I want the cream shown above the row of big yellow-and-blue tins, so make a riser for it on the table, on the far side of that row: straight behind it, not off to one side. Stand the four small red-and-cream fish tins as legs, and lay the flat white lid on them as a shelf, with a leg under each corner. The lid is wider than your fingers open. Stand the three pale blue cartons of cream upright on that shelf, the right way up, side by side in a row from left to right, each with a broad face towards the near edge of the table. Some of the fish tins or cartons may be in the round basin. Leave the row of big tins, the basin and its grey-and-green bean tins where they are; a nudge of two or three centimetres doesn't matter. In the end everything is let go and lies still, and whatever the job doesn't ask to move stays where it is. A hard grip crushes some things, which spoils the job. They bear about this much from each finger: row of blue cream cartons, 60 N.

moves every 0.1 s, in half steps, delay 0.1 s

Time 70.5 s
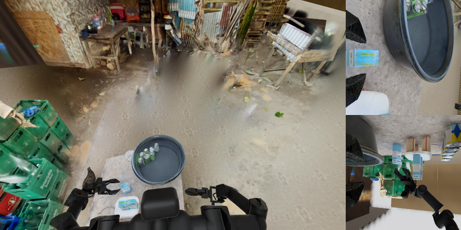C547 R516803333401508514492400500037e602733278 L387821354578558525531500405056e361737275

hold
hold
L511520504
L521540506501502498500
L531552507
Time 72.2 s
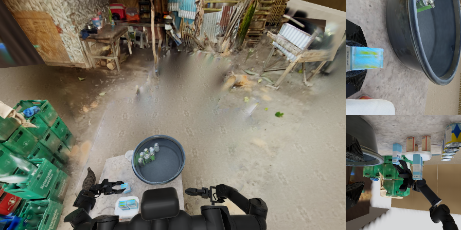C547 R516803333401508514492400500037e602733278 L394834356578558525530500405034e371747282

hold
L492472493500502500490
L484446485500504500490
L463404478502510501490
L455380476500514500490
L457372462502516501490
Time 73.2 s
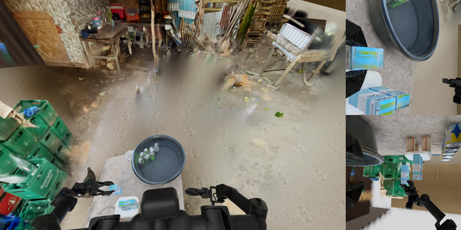C547 R516803333401508514492400500037e602733278 L384800343581557515516502401034e352718268

L517532369496516501490
L520548408496512499490
L514544448496506499490
L510530482
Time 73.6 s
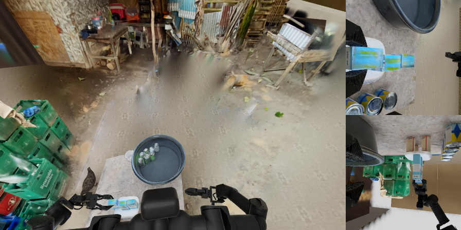C547 R516803333401508514492400500037e602733278 L388804318581558504505500400034e350709265

L508520488
L503506497
hold
hold
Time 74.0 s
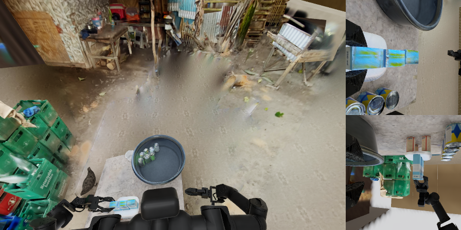C547 R516803333401508514492400500037e602733278 L389808316582558504505500400034e350712264

hold
L500498500500502500523
L500498500500502500523
L499498504502500501520
L499500502500500500509
hold
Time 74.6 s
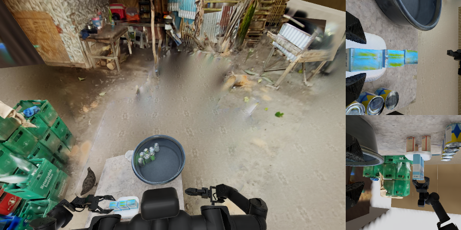C547 R516803333401508514492400500037e602733278 L389808316582557504504500400055e350712264

hold
hold
hold
L473490500
L444480498
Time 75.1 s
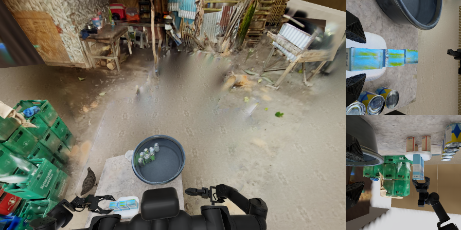C547 R516803333401508514492400500037e602733278 L388807316582557503504500400056e350713264

L409470497
L389464495
L404472500
L432482502
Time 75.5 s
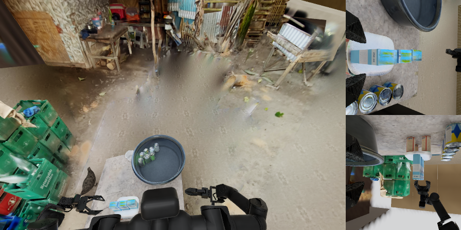C547 R516803333401508514492400500037e602733278 L370801314582557502504499400056e351716264

L470492503
L490498505
hold
hold
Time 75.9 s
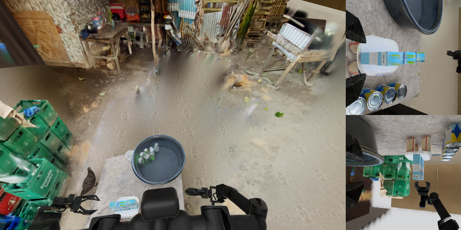C547 R516803333401508514492400500037e602733278 L364799315582558503504500400056e352719265

hold
hold
hold
hold
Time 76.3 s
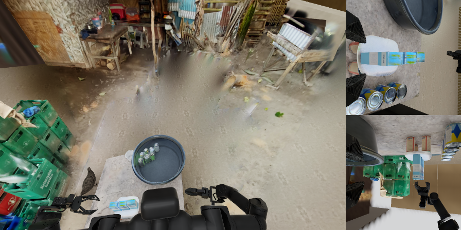C547 R516803333401508514492400500037e602733278 L364799315582558503504500400056e352719265

hold
hold
hold
hold
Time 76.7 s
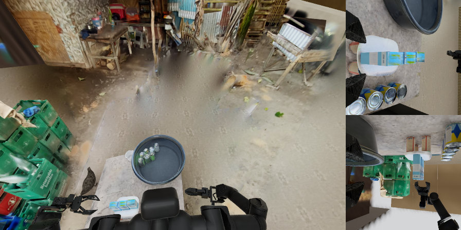C547 R516803333401508514492400500037e602733278 L364799315582558503504500400056e352719265

hold
hold
hold
hold
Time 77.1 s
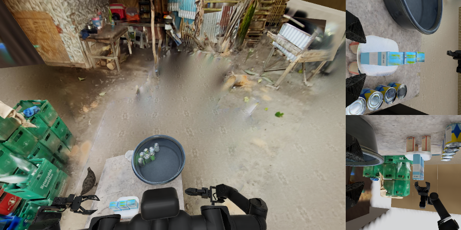C547 R516803333401508514492400500037e602733278 L364799315582558503504500400056e352719265

done
